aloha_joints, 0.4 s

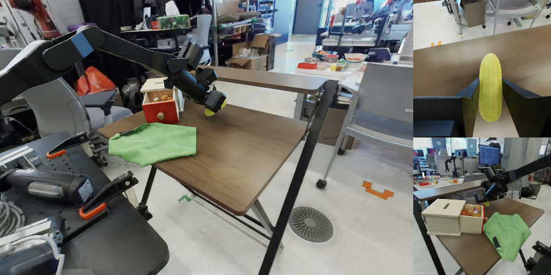R joints 4 159 131 -18 8 9, 676 28 59, 70 -9 -71, -13 -99 -1, 27. Camera 211 -459 341, 55 65 -52, 73 -68 -8
[0.077, 2.777, 2.287, -0.313, 0.146, 0.153, 0.32]

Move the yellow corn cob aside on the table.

[0.078, 2.817, 2.282, -0.269, 0.143, 0.151, 0.19]
